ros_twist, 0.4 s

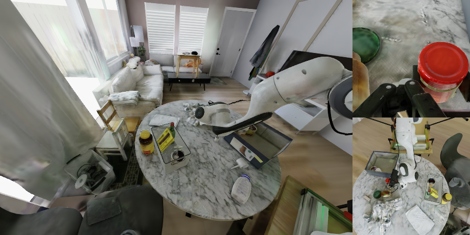R 624 -226 79, -10 -81 -57, -99 11 1, 44. Camera 381 449 609, 60 -50 -63, -61 -79 5

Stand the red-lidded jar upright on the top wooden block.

twist: {linear: {x: 0.001, y: 0.002, z: 0.002}, angular: {x: 0.00, y: 0.00, z: 0.00}}
gripper: {position: 0.004}
